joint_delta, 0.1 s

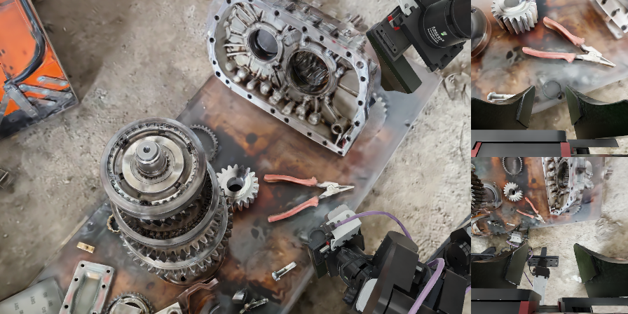R joints -10 86 110 -86 -6 -10, 281 -249 418, 48 2 -88, 3 -100 0, 87. L joints -73 125 34 41 -52 -42, 211 -75 35, 87 -15 -47, -17 -98 -1, 59. Camera 152 217 1049, 28 -26 -92, -69 -73 0

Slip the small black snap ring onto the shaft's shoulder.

L500532513522501501501
